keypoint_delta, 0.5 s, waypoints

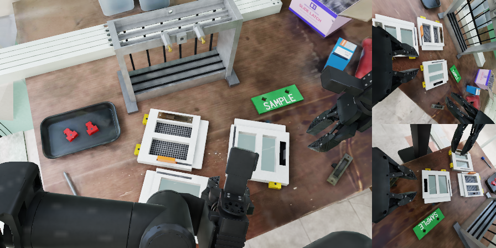R 323 686 308, -37 92 -11, 18 19 97, 43. L 96 669 181, 15 82 55, 96 0 -26, 43. Camera 783, 0 89 45, 100 0 0

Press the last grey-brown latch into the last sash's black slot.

R552514519529483446452481446 L500500500505500498496500501
